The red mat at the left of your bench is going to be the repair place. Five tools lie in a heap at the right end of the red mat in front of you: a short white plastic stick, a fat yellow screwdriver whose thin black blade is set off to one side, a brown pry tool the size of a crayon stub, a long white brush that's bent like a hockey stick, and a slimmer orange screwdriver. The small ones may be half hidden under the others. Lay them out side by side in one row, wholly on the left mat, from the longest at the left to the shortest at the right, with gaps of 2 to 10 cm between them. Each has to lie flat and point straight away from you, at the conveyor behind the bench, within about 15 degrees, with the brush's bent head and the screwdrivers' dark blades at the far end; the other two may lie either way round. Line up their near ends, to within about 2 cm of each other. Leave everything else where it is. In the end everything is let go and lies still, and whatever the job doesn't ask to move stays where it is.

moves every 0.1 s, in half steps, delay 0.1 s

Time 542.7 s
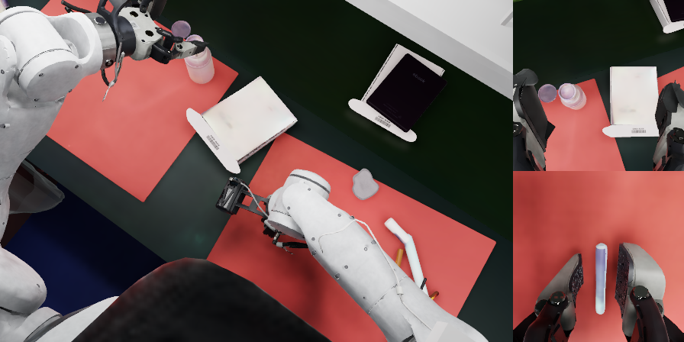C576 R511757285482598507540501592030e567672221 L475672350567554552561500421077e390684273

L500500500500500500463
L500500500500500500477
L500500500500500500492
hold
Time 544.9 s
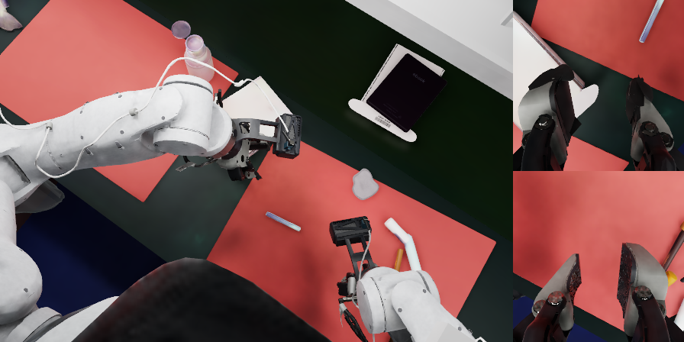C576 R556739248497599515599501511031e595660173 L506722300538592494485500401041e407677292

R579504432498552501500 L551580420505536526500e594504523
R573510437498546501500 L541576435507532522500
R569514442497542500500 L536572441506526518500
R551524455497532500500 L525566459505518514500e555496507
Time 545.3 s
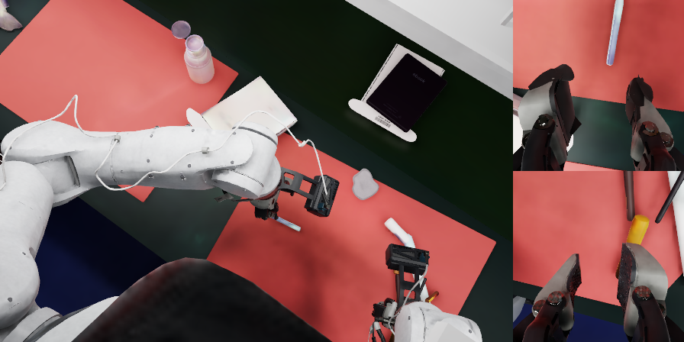C576 R569741236501599515598502480031e595657159 L514736287523597491466499406041e422680294

R541532465499526498500 L517558470504514509500e541486515
R520532480498514501500 L504542492505506506500
R507530490 L500530497
R499516498 L501516502e504490509
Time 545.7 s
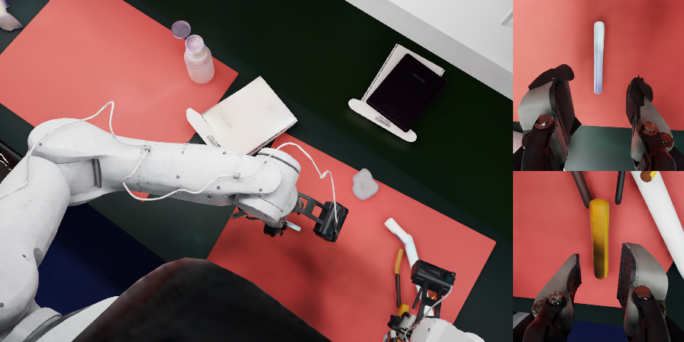C576 R576746230504599514594501465031e594655153 L517746282517598492459500409041e430679294

R494508499 L499508498e503488510
R494502502 L498502504
R494502502
R494502502
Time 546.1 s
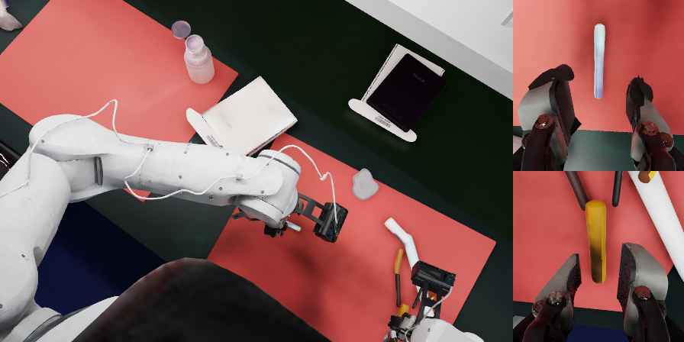C576 R577748230504599514594501465031e594656153 L517747282517598492458500409041e430678295

R494502502
hold
hold
hold
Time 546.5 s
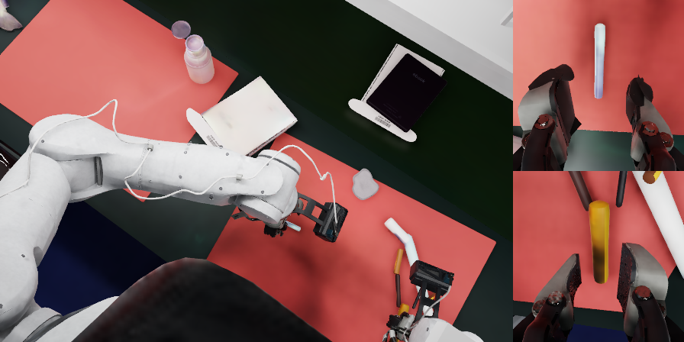C576 R576748230503599514594502465031e594656153 L517747282517598492459500409041e430678295

hold
R500504500500500500508 L500504500500502500491
R500510500502500499508 L498508501500504500491
R500512500502500499505 L498510501500504500494
R500512500 L500512503e505480516
R501512502 L498512501e507476520
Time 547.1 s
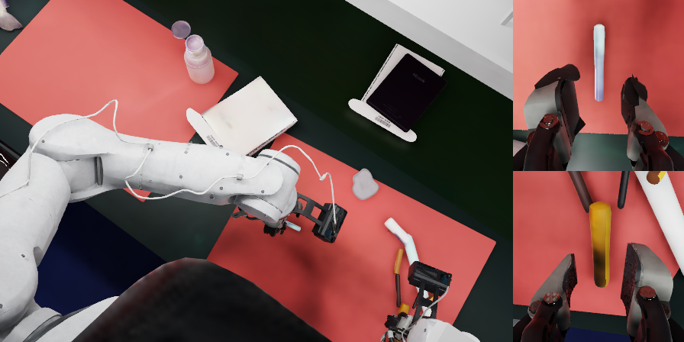C576 R576750230504599514594502465038e594657154 L517749282517598491457499410032e430678296

R500510500 L498510507501502502500
R500510500 L498510501
R500512500 L500512500
R500512500 L500510497
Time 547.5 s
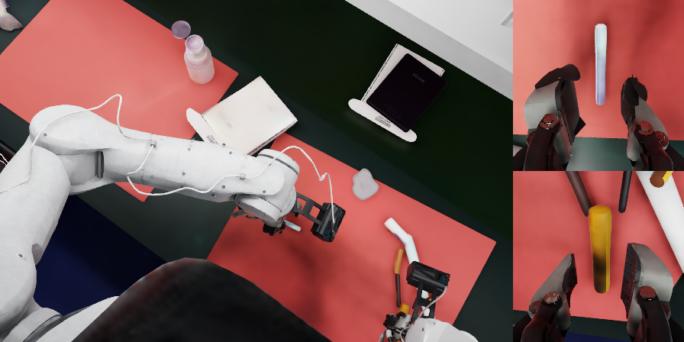C576 R576752230504599514594502465038e594658154 L517751283516598491457499410032e431675298

R502512499 L500512497e506488508
R503512500 L502512496500502500500e507486510
R501510502 L500510503
R501510502 L500510500
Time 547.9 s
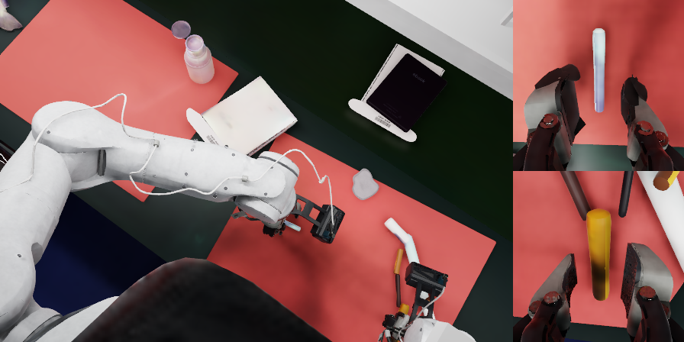C576 R576754230504599514594502465038e593658155 L517754283516598491456499410032e432674299

R501512502 L502510499
R500510500 L500510497
R500508500 L500510497
R500508500 L502508496e505494504
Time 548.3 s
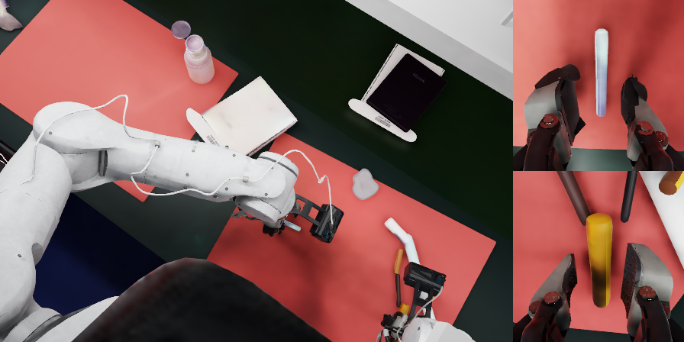C576 R576757230504599514594502465038e593659155 L517756283516598491456499410032e432674299

R500506500 L502508496e506492505
L502506499
L502508499
L500508497
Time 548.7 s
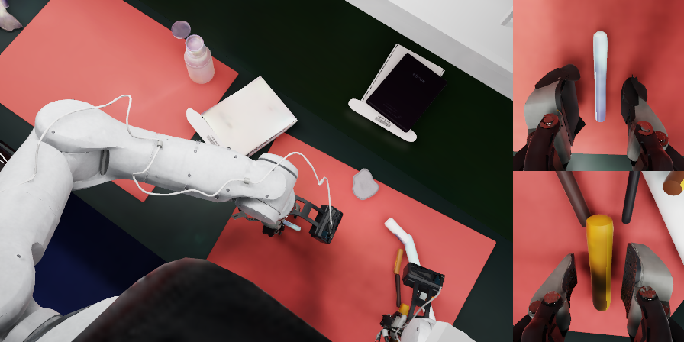C576 R576757230504599514594501465038e593660155 L517757283516598491456499410032e433673299

L500500500
L500500500
hold
hold
R500500500500500500461 L500500500500500500468
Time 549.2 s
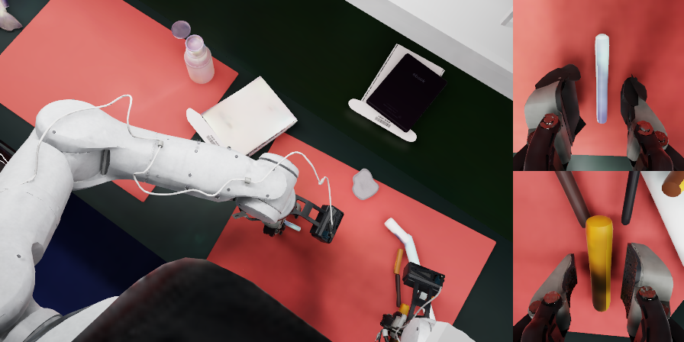C576 R576757230504599514594501465038e593660155 L517757283516598491456499410032e433673299

R500500500500500500461 L500500500500500500468
R500500500500500500475 L500500497500500500481
R500500500500500500482 L499500498500500500492
R500500500500500500482 L502500499500500500492
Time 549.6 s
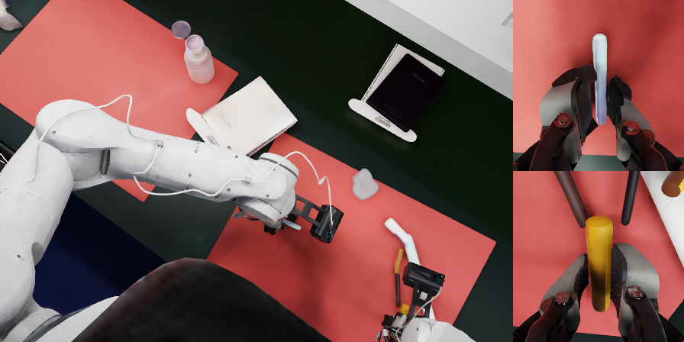C576 R576757230504599514594501465018e593659155 L517757283516598491456499410009e432673300

R500500500500500500482 L502500499500500500492
R500482500 L502480499
R500464500 L500460500
R498440514 L487434509500492497492
R495424526500502500490 L469420518500484497492
R477430564502502503490 L431430531502468499492
